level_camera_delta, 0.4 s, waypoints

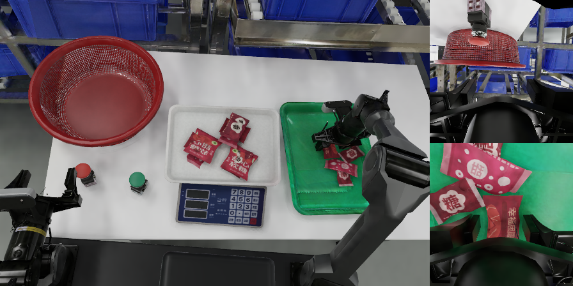R 428 836 379, 0 100 0, -99 0 -13, 59. L -301 708 221, -5 30 95, -100 5 -7, 86. Camera 857, 9 91 41, 100 -10 0

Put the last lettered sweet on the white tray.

R500506500500501501501 L500500500
